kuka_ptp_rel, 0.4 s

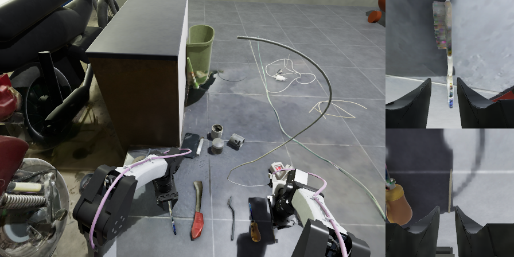R joints -23 85 47 -45 -3 -22, 206 -321 43, 13 0 -99, -1 -100 0, 19. L joints -24 111 71 -52 0 -41, 271 84 24, -3 2 -100, 29 -96 -3, 31. Camera -44 -3 821, 68 0 -74, 3 -100 3

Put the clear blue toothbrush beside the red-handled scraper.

R: PTP_REL {A1 -0.09, A2 -0.90, A3 1.36, A4 -4.23, A5 -0.11, A6 -0.09}
R: GRIP(19.3)
L: PTP_REL {A1 0.08, A2 0.85, A3 -0.05, A4 1.83, A5 0.34, A6 0.07}
L: GRIP(29.8)
